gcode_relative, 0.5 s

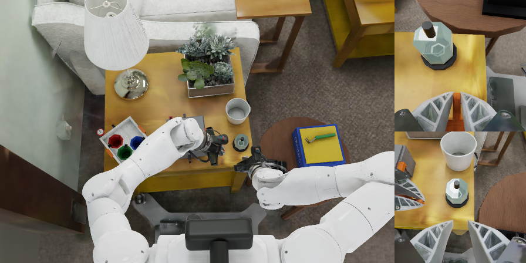R 357 -167 139, 57 4 -82, 8 -100 0, 26. L 418 -70 57, 5 -50 -86, -100 -9 0, 8. Camera -11 26 1423, 35 0 -94, -4 -100 -1

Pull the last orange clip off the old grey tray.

T1 G91 G1 X0.4 Y0.3 Z0.3 A0.0 B0.0 C0.0 S25.6
T2 G91 G1 X0.0 Y-0.4 Z-18.0 A0.0 B0.0 C0.0 S0.0
